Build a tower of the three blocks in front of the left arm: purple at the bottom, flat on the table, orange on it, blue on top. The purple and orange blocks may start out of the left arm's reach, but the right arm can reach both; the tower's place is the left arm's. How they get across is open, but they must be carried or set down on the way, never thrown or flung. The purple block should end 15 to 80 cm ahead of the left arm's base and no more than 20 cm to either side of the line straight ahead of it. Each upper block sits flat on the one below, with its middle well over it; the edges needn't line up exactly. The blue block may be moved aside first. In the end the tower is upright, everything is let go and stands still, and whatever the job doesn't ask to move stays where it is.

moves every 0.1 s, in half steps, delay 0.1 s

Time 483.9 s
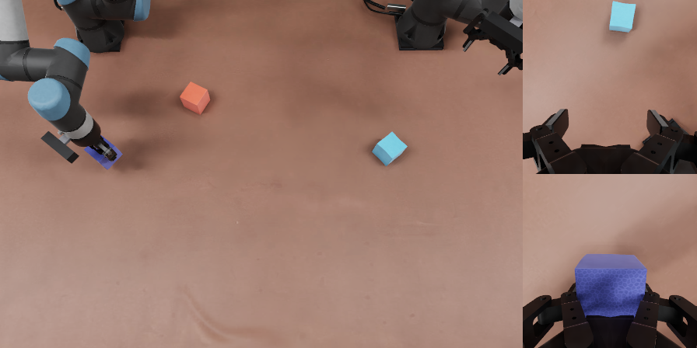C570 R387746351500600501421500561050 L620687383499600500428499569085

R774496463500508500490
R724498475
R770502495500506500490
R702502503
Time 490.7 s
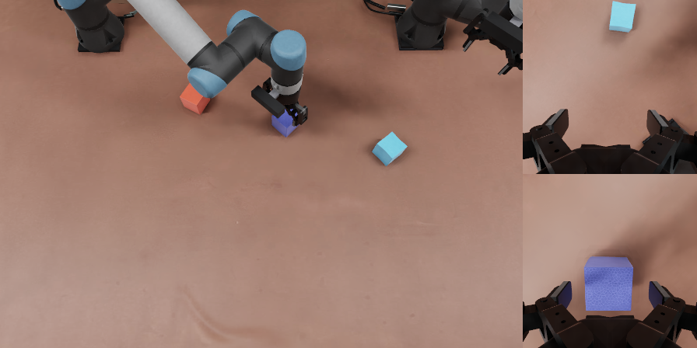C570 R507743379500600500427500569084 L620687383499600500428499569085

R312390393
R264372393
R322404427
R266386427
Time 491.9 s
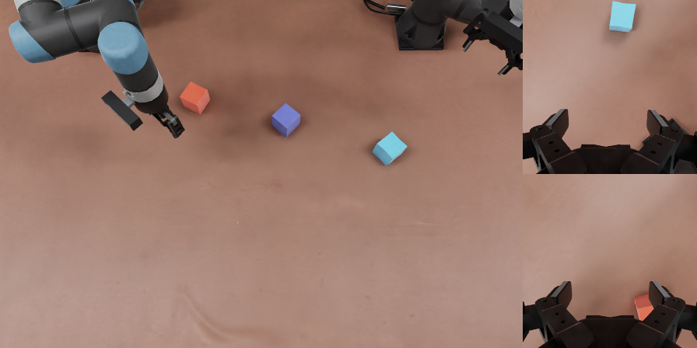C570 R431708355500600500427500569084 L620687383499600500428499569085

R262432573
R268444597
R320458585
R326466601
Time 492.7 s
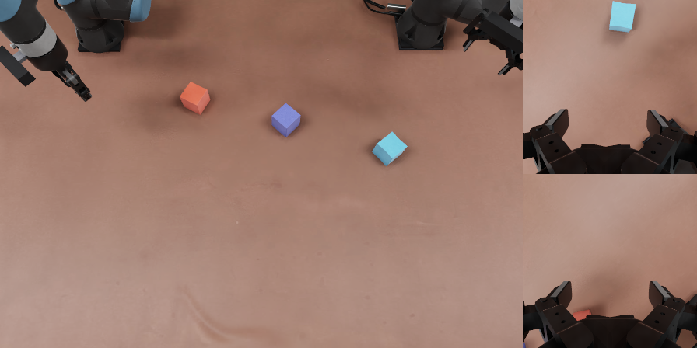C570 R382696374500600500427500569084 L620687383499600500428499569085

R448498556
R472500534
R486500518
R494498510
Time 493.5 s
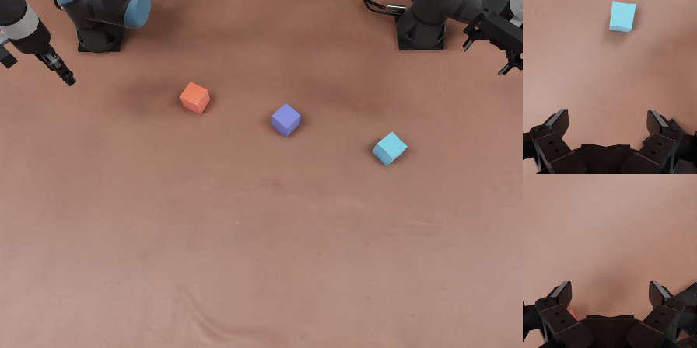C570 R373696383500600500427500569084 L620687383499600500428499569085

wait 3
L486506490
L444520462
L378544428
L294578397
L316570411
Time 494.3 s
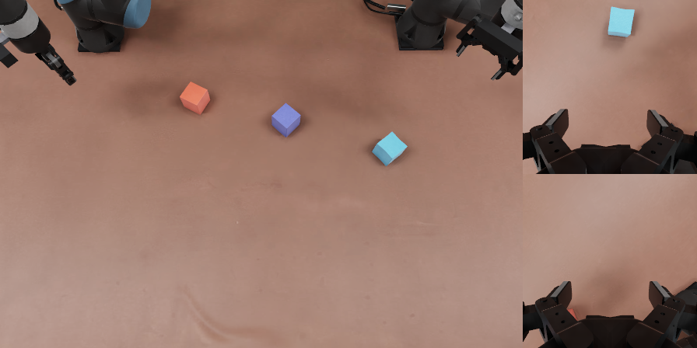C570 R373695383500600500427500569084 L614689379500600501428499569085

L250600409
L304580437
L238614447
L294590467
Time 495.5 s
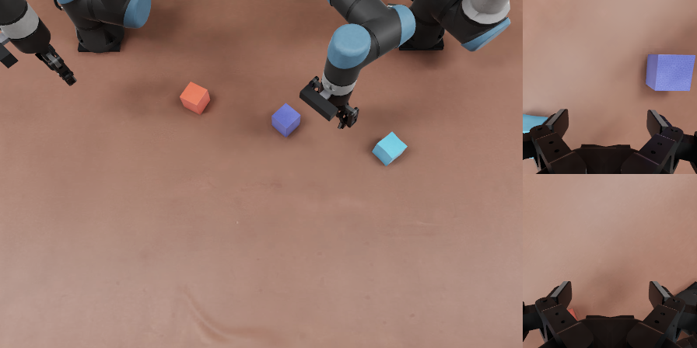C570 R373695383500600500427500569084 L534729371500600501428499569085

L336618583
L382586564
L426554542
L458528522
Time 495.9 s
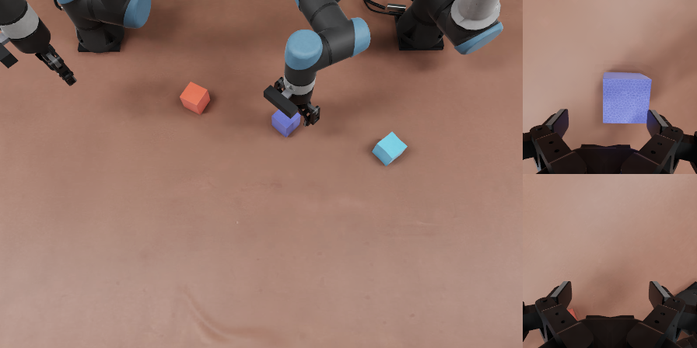C570 R373695383500600500427500569084 L515743380500600501428500569085

L478512510
L486504504
L492500500
L496498498
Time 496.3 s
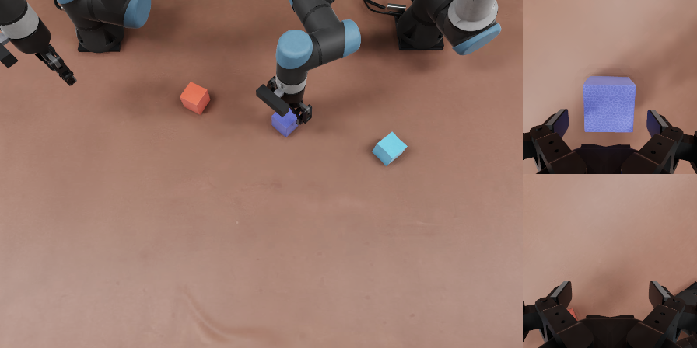C570 R373695383500600500427500569084 L511745382500600500428500569085

hold
hold
L504498498
L504500498
L504500498
L504500498
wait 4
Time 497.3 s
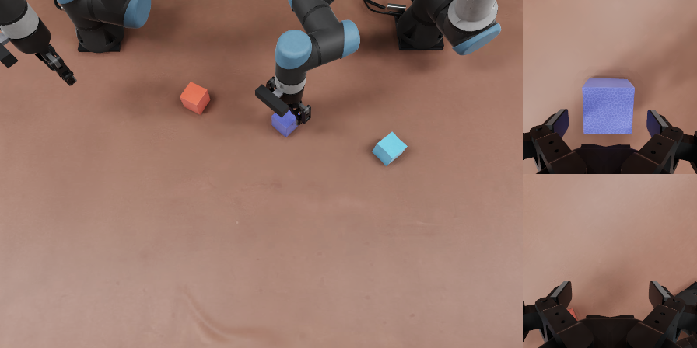C570 R373695383500600500427500569084 L511745382500600500428499569085

hold
L506510504500504498500
L512522504500506496500
L510532504500506496500
L508540502
L504546502
L502548502
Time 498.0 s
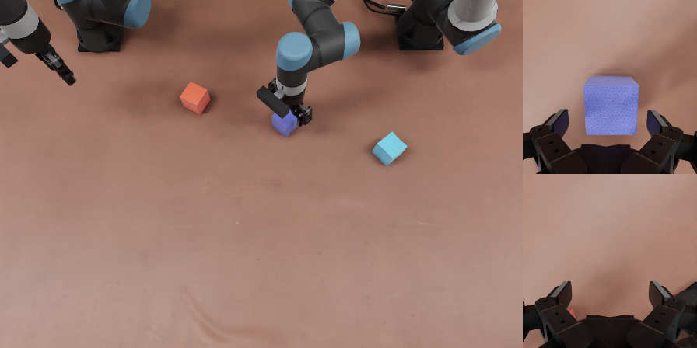C570 R373695383500600500427500569084 L512748382501600500429500570085

L500550502
L500550502
L500540502
L500532502
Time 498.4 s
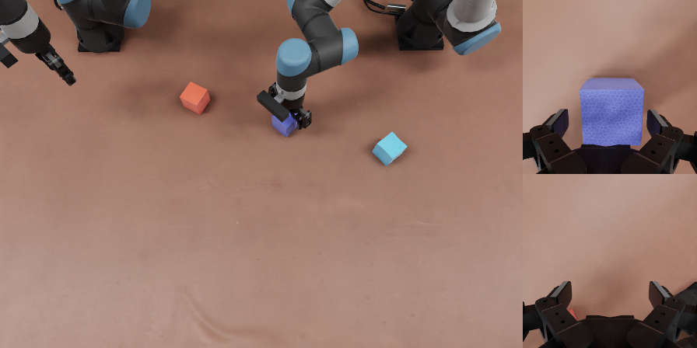C570 R373695383500600500427500569084 L513753382501600500429501571085

L500524502
L500518502500500500460
L500514502500500500460
L498510502500500500460
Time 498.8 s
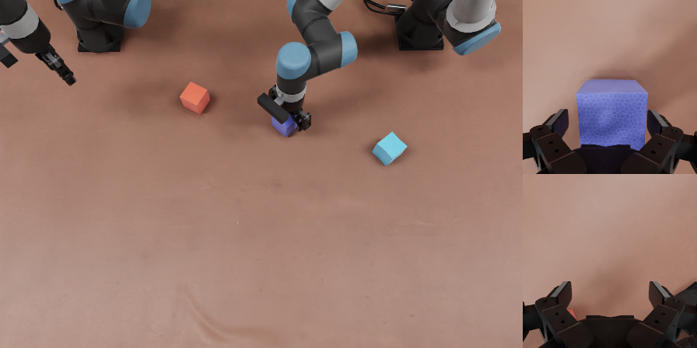C570 R373695383500600500427500569084 L513756382501600500429501571085

L498508502
L498506502500500500460
L500504502500500500460
L500488502500500500460
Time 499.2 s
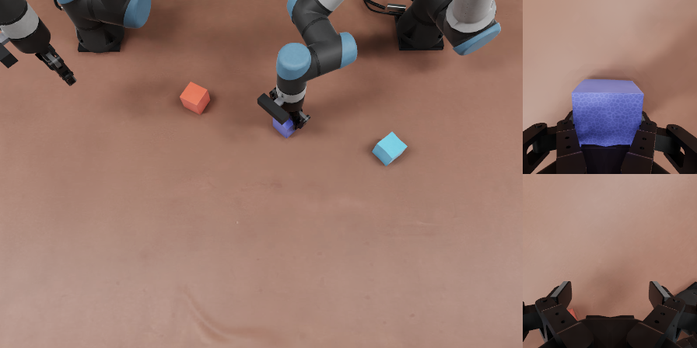C570 R373695383500600500427500569084 L513756382501600500429500571050

L500472502500500500460
L500450502500500500460
L498430502
L496430500
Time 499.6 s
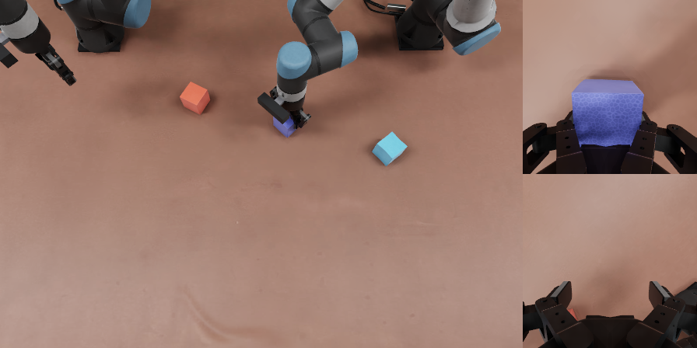C570 R373695383500600500427500569084 L513754382501600500429501571050

L496436500
L496452498
L496466498
L494476498
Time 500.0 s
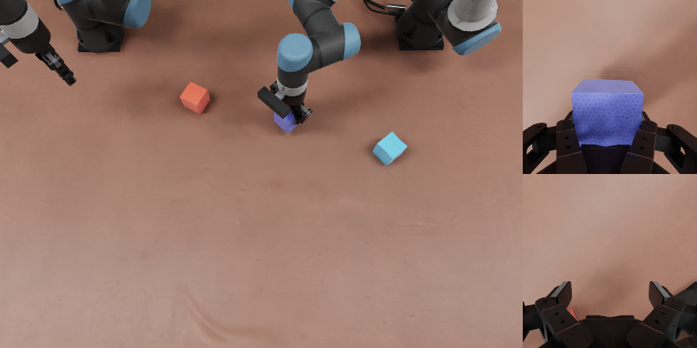C570 R373695383500600500427500569084 L513748383501600500429501571050

L494482498
L494486498
L496488498
L496492500
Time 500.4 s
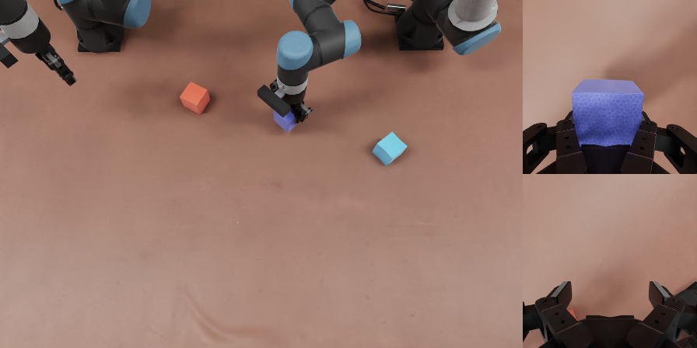C570 R373695383500600500427500569084 L513746382501600500429501571050

L498496500
hold
hold
hold
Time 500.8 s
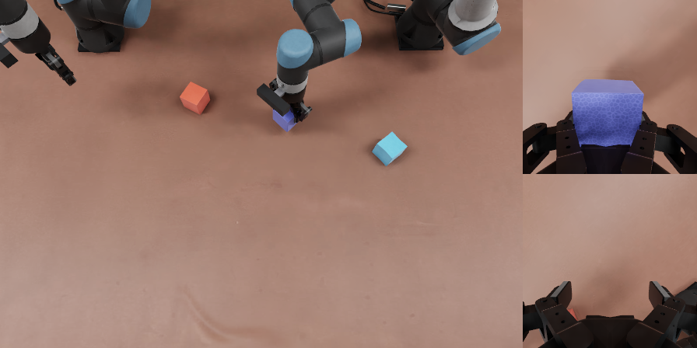C570 R373695383500600500427500569084 L512745382501600500429500571050

hold
L526496490
L600480466
L706460439
L696464443
L790456443
L732470463
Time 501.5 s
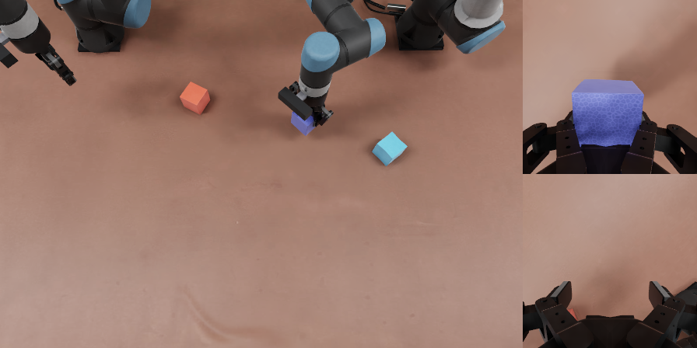C570 R373695383500600500427500569084 L529741377500600500429500571050

L816470483
L750482495
L820488527
L748496531
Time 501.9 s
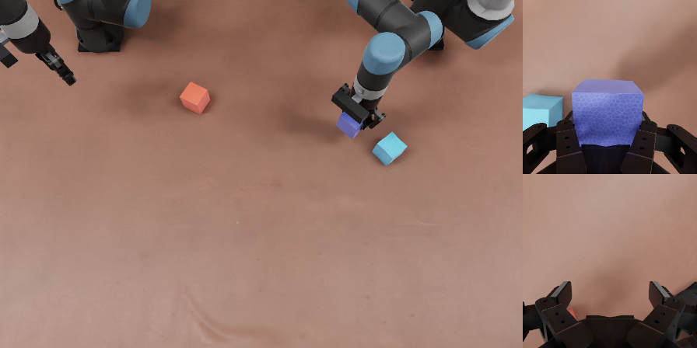C570 R373695383500600500427500569084 L561737373500600500429500571050

L796508569
L724512561
L746524591
L734532607
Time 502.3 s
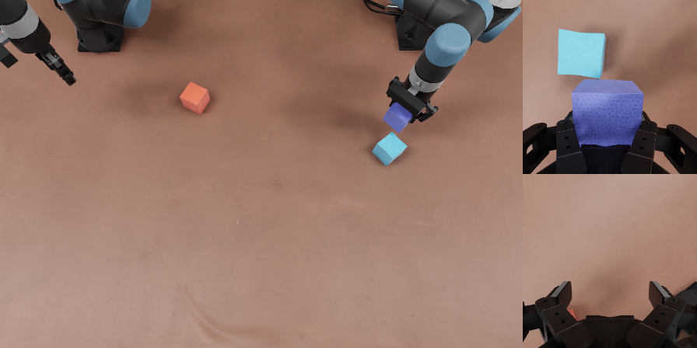C570 R373695383500600500427500569084 L593737378500600500429500571050

L682530591
L644528582
L590522558
L554516538
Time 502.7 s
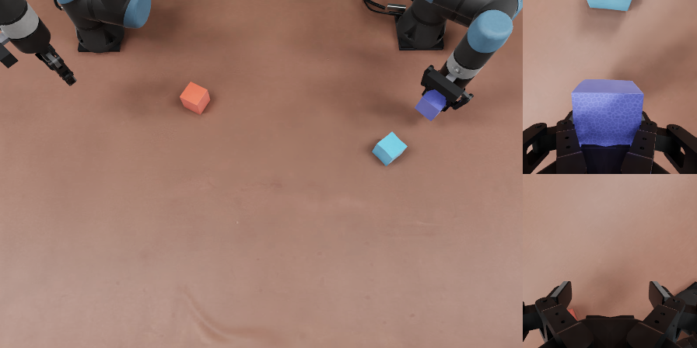C570 R373695383500600500427500569084 L616739388500600499429500571050

L532510522
L518508514
L512506508
L508506506
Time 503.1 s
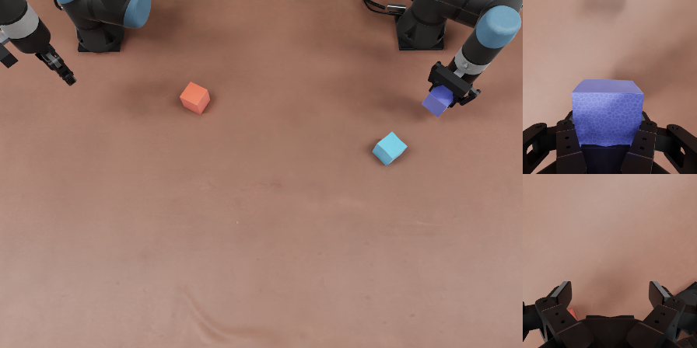C570 R373695383500600500427500569084 L621740391500600500429500571050

L504504504
hold
hold
hold
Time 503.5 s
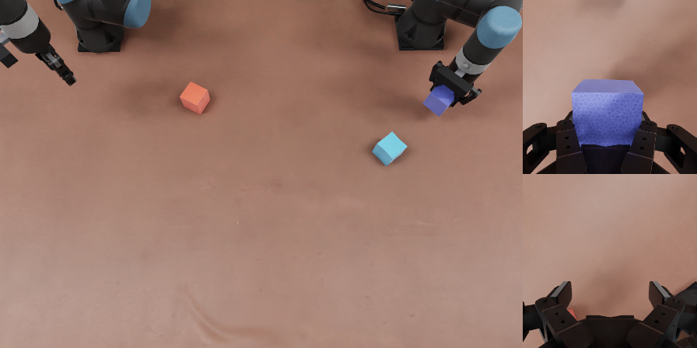C570 R373695383500600500427500569084 L622741392501600500429500571050

L496498498
L496498498
L496498498
L498498498
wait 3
L498510498
L498524498500500502490
L500534498
L500544500
L502548502
L502552504
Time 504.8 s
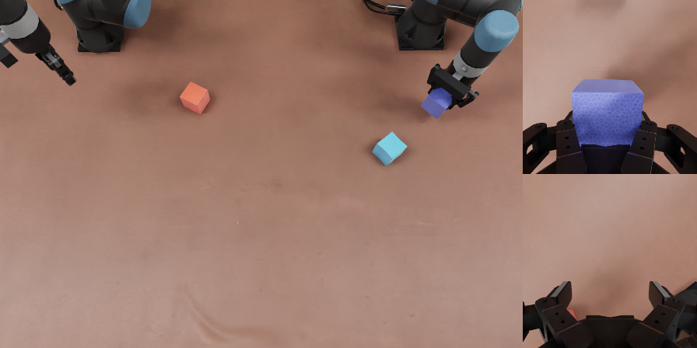C570 R373695383500600500427500569084 L621744391500600500429500571050

L504552504
L504552504
L504552506
L504552506
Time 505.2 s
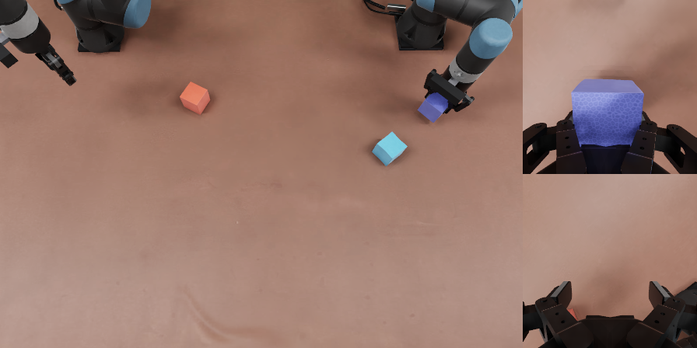C570 R373695383500600500427500569084 L621750391500600500429500571050

L504542506
L504532506
L504524506
L504516504
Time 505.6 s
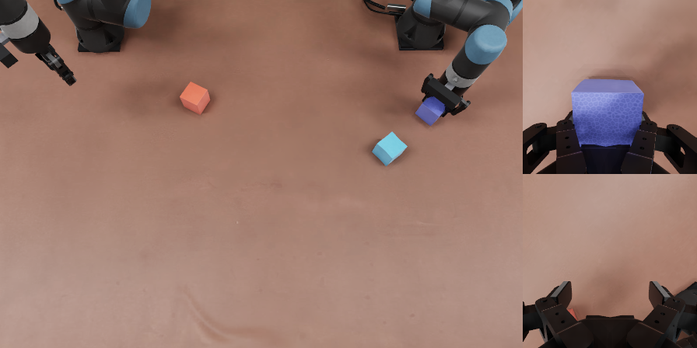C570 R373695383500600500427500569084 L621755391500600500429500571050

L504512504
L504508504500500500535
L504506506500500500535
L504496506500500500535
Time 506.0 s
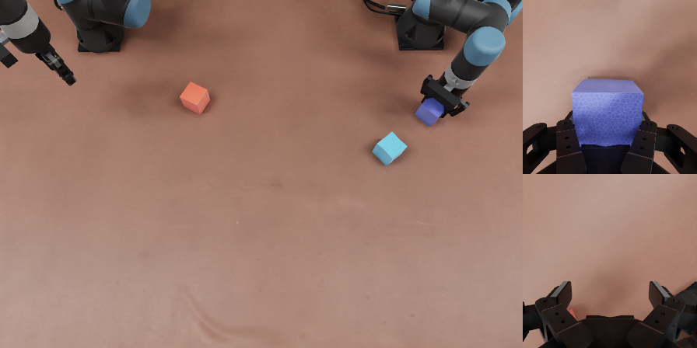C570 R373695383500600500427500569084 L621756391500600500429500571050

L504488506500500500535
L502452504500500500533
L502420504500500500518
L502418502
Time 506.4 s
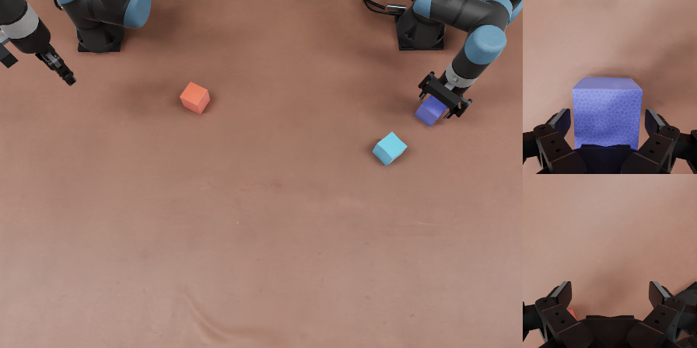C570 R373695383500600500427500569084 L621754392500600500429500571083

L500426500
L500450500
L500468500
L500482500
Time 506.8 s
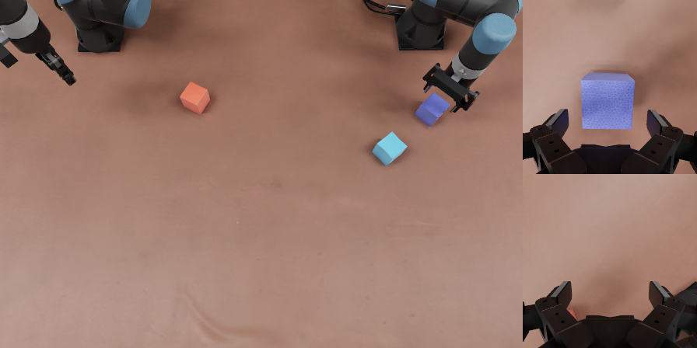C570 R373695383500600500427500569084 L621746392500600500429500571085

L500490498
L500494498
L500496498
hold
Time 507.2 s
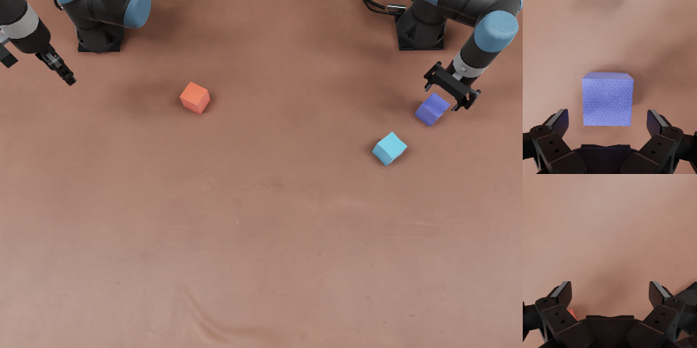C570 R373695383500600500427500569084 L621744392500600500429500571085

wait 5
L494498494
L474490478500498500500
L442478454500496500500
L400464426502494500500
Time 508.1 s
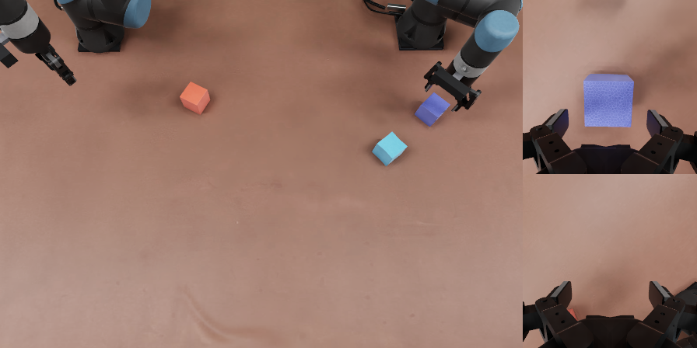C570 R373695383500600500427500569084 L620743391500600500429500571085

L350450399502492500500
L300442379502490500500
L330454403500492500500
L288454399500490500500
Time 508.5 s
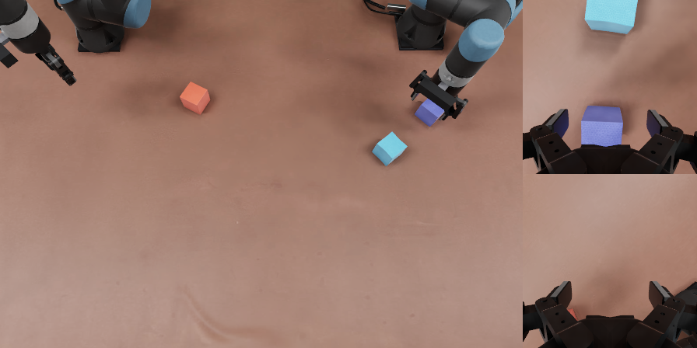C570 R373695383500600500427500569084 L605738380500600500427500568085

L244456403500488500500
L286468425500490500500
L236470431502488500500
L300482455502492500500
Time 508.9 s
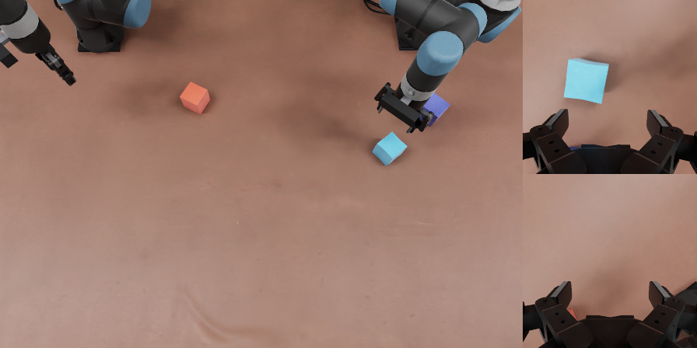C570 R373695383500600500427500569084 L579732368499600500424500565085

L242486463502490498500
L300492479500492498500
L236498491500490498500
L294502499500492500500
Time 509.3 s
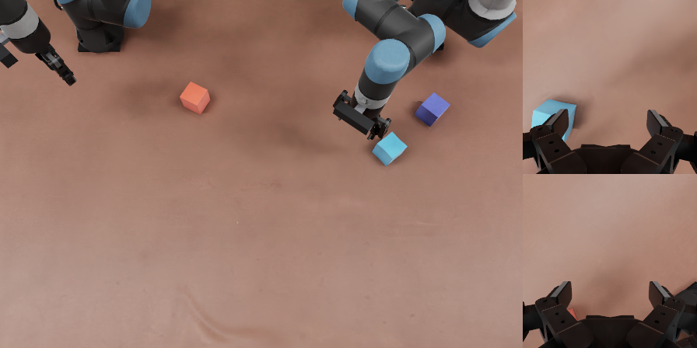C570 R373695383500600500427500569084 L552730362500600500421500562085

L234510519500490500500
L294510521500492500500
L236520547500490500500
L296518543502492498500
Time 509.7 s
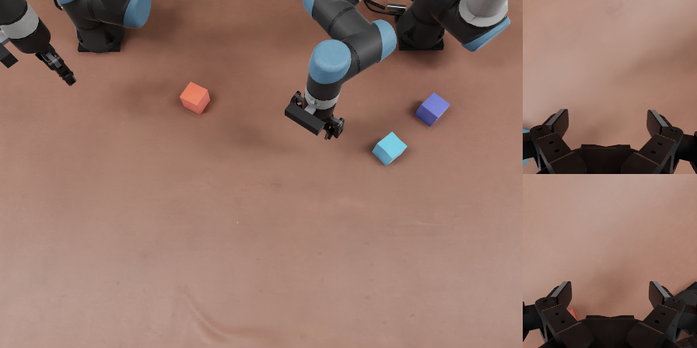C570 R373695383500600500427500569084 L524730363499600500419500559085

L246530573502490498500
L306526563502492498500
L264538593500490498500
L240548623500490500500
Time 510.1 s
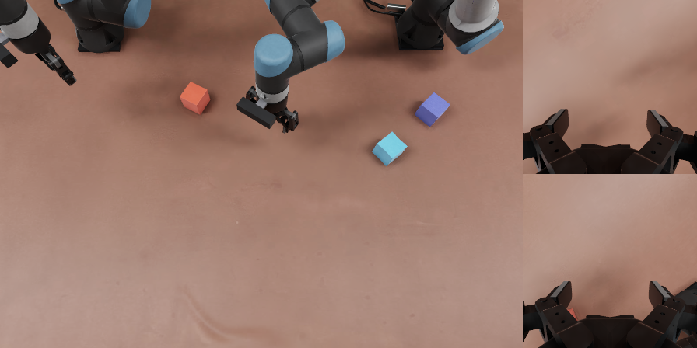C570 R373695383500600500427500569084 L497732369500600500417500555085

L288542607500492500500
L278552629500492500500
L288556641500492498500
L338546615500494498500
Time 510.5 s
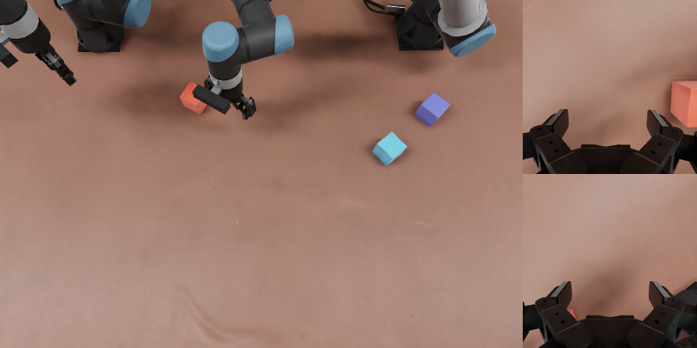C570 R373695383500600500427500569084 L470737381499600500415500552085

L348548621500494498500
L374544608500494498500
L400538592
L430528566
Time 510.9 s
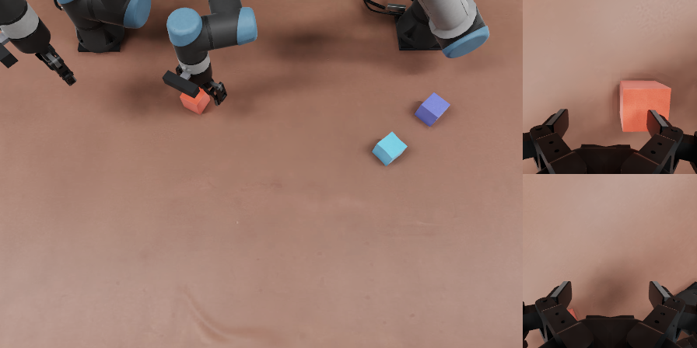C570 R373695383500600500427500569084 L450742395500600500413500550085

L458520544
L478514526
L490510516
L494508510
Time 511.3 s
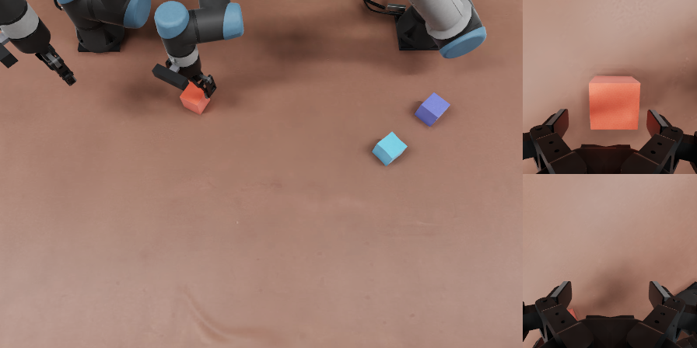C570 R373695383500600500427500569084 L444744401500600500413500549085

L498508508
L498506506
L500506504
hold
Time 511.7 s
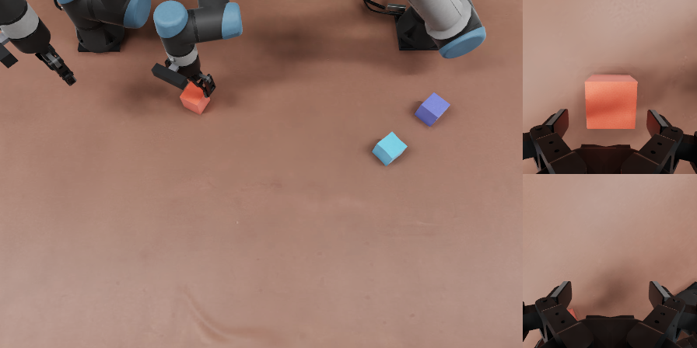C570 R373695383500600500427500569084 L444744402500600500413500549085

hold
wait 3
L500510496
L498522492
L498532492
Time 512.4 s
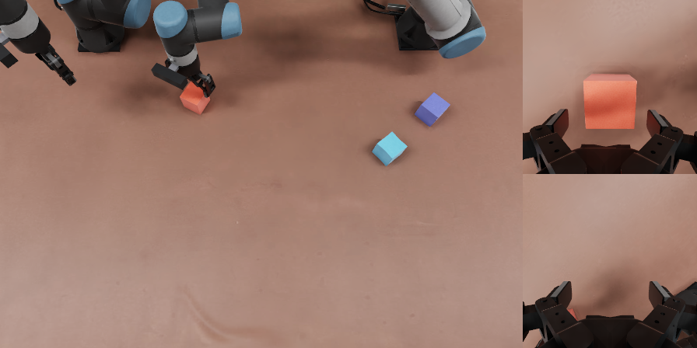C570 R373695383500600500427500569084 L443745402501600500413500549085

L498540492
L500544494
L502546494
L504548496
